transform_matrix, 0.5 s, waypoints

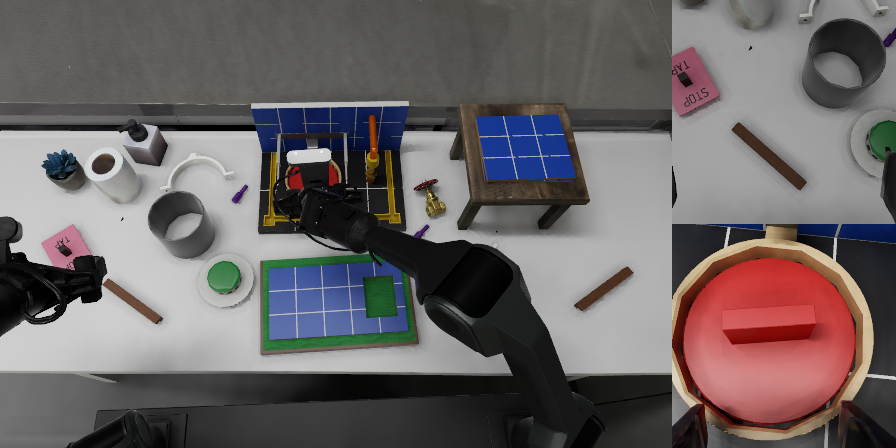R 428 33 49, 58 7 -81, 10 -99 -1, 58. L 208 356 277, 57 7 -82, 11 -99 0, 96. Camera 3 5 849, 42 -1 -91, -2 -100 0
right matrix: 0.809 0.100 0.579 0.428 0.075 -0.995 0.067 0.033 0.583 -0.011 -0.812 0.049; gripper: 0.058
left matrix: 0.811 0.115 0.573 0.208 0.093 -0.993 0.068 0.356 0.577 -0.002 -0.817 0.277; gripper: 0.096

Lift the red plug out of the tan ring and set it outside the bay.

right matrix: 0.761 0.119 0.638 0.433 0.088 -0.993 0.081 0.034 0.643 -0.006 -0.766 0.092; gripper: 0.056
left matrix: 0.811 0.116 0.573 0.208 0.093 -0.993 0.070 0.356 0.577 -0.003 -0.817 0.277
